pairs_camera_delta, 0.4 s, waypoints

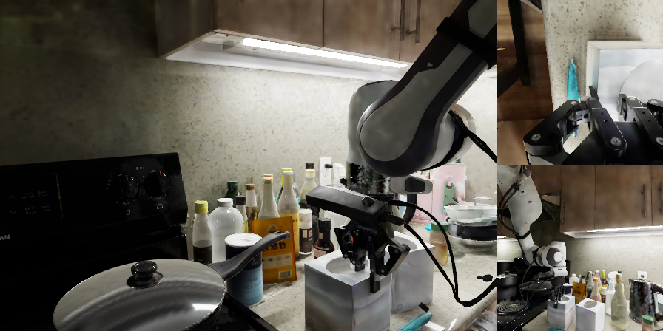R 212 208 570, 1 99 16, -58 -12 81, 27. Camera 396, -3 -99 -13

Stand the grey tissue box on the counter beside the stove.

position x=-1 y=+0 z=-1 grip=+1
